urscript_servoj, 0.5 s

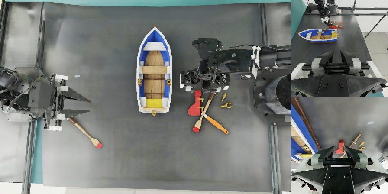R joints -8 1 38 10 51 76, 18 -166 48, -13 2 -99, -2 -100 -2, 34. L joints -30 -41 66 66 26 -80, -63 189 177, -3 -85 -53, -100 3 0, 22. Camera -149 -8 816, 18 3 -98, 2 -100 -3
servoj([-0.1428, 0.0154, 0.6665, 0.1759, 0.8885, 1.3327]) # right
rq_move(142) # right
servoj([-0.5260, -0.7145, 1.1536, 1.1542, 0.4476, -1.3916]) # left
rq_move(184) # left

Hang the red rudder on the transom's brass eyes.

servoj([-0.1382, 0.0645, 0.6989, 0.1885, 0.8294, 1.3156]) # right
servoj([-0.5251, -0.7145, 1.1536, 1.1542, 0.4476, -1.3915]) # left
rq_move(181) # left
